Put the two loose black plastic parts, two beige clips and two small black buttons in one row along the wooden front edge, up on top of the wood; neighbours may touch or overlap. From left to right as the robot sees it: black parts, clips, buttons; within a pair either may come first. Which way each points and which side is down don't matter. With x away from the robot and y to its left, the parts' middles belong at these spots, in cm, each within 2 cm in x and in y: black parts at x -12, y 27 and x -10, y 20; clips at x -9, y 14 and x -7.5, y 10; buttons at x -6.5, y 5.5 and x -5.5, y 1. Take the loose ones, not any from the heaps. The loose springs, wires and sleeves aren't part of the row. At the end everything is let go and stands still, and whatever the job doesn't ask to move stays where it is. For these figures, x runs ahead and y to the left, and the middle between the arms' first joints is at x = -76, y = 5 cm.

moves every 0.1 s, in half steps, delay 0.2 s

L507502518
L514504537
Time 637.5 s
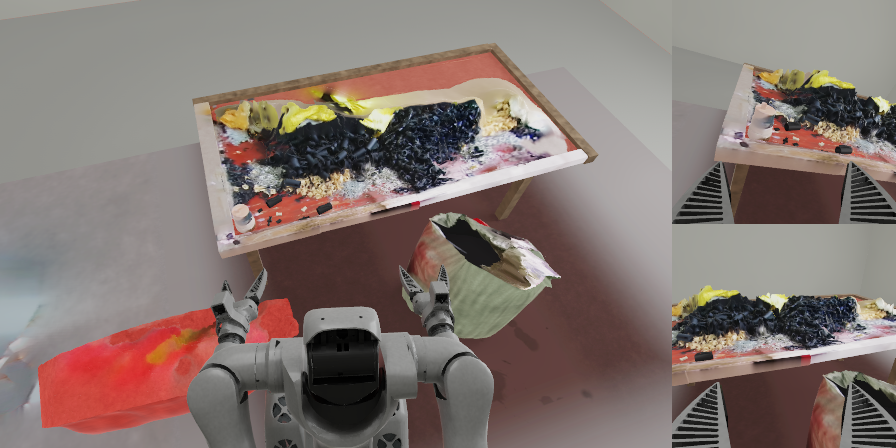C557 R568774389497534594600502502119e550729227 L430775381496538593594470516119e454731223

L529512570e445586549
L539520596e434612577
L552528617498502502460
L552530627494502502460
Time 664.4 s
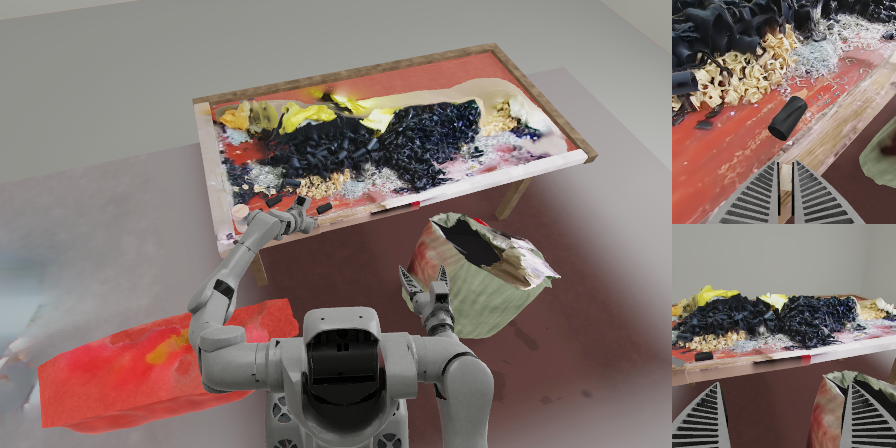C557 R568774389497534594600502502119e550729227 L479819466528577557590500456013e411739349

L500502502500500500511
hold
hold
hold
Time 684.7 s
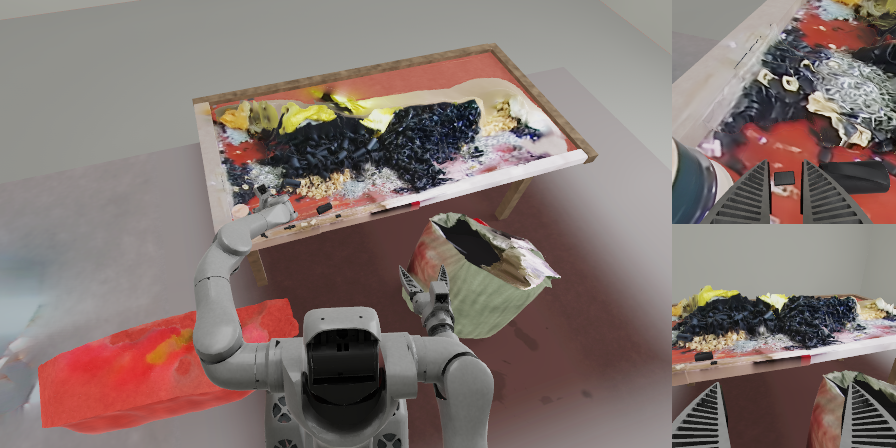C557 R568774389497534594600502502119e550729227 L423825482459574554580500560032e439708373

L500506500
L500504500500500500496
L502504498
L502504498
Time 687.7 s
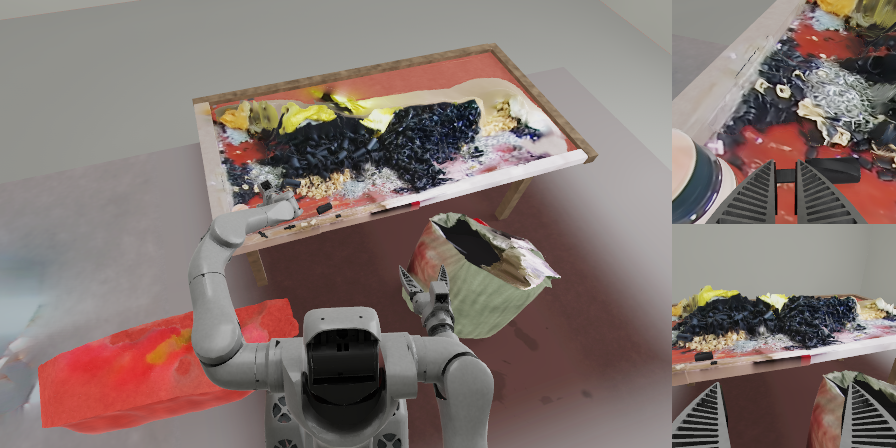C557 R568774389497534594600502502118e550729227 L427816480459574554580500560019e437699374

hold
L520498497500502500490
L540498494500506500490
L581498488502510500490
L607496485502512502490
L629498482500514500490
L637498481500516500490
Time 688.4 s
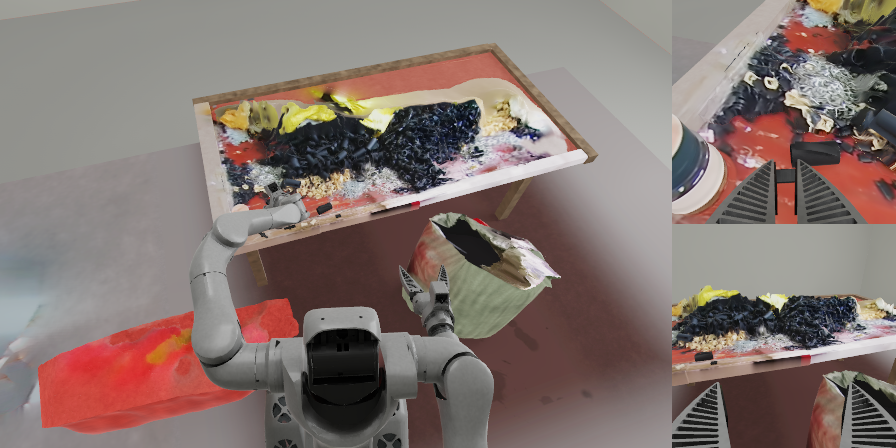C557 R568774389497534594600502502118e550729227 L440816478461574556582500557019e440698375

L637502479500516500490
L639506479500518500490
L635508479500516500490
L631510479502516500490e579512486
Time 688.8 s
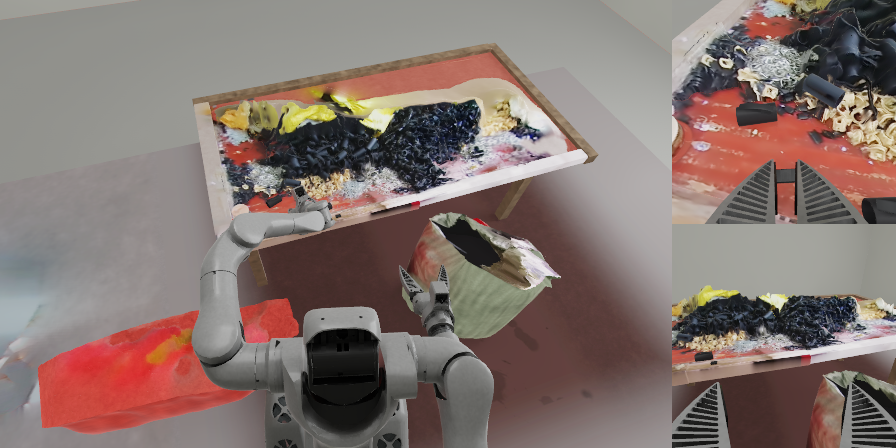C557 R568774389497534594600502502118e550729227 L462815474467574559587500549019e449699375

L607512483502516500490e567508485
L587508490502514498490
L554506497500510498490
L536512496500508500490
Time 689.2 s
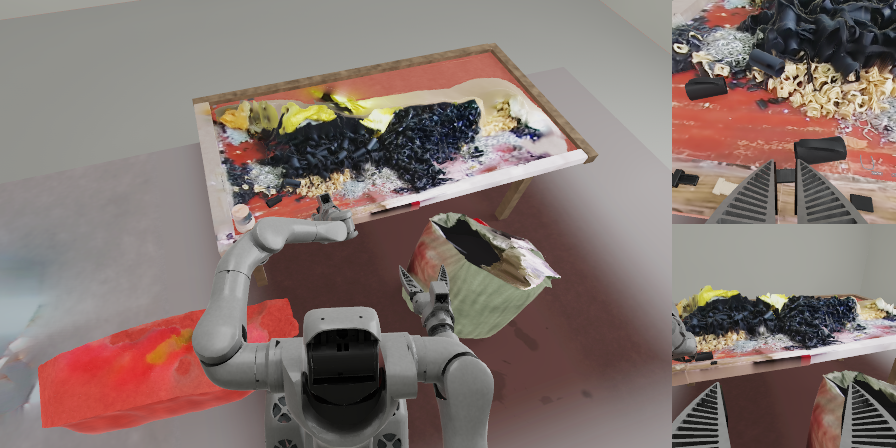C557 R568774389497534594600502502118e550729227 L486818470473573563592500539019e462701372

L524510497
L518510497
L510506501
L506504500
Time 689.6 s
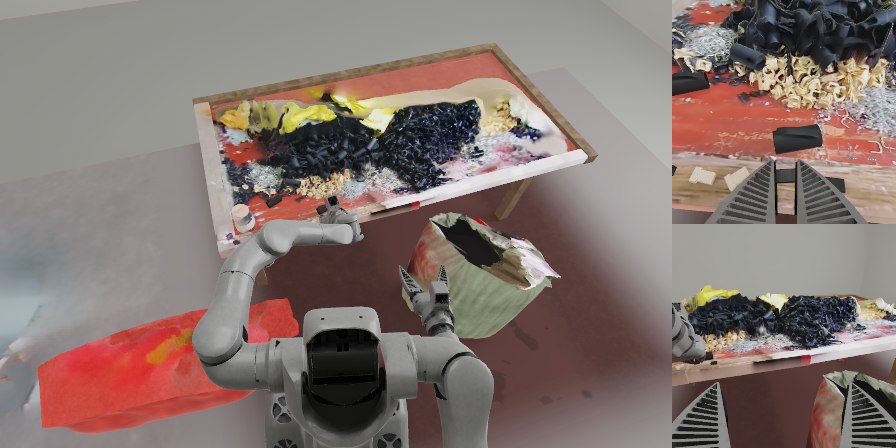C557 R568774389497534594600502502118e550729227 L490819470475573563593500537019e465702372

L506502502
L506502502e508494498
L506500500500502500514e508494498
L508494504500502498513
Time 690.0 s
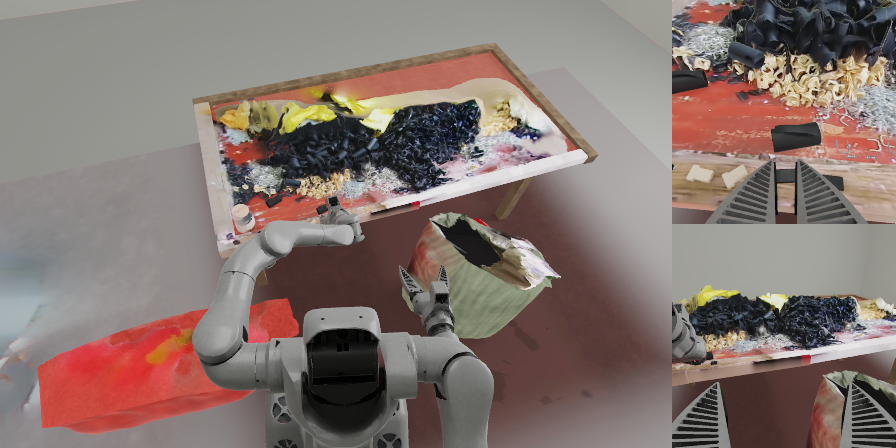C557 R568774389497534594600502502118e550729227 L490820469475573563593500537019e466703371

L504500502500502498511
hold
hold
hold
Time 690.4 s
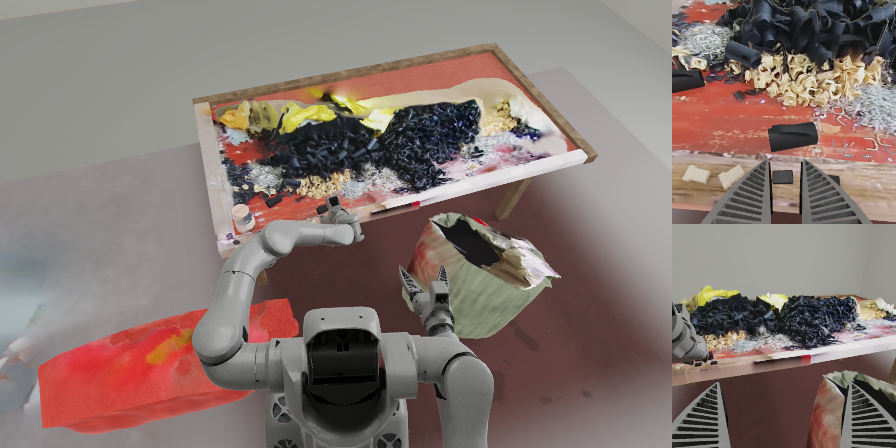C557 R568774389497534594600502502118e550729227 L491820470476573563593500536030e466702371

hold
hold
L488486493
L474470491
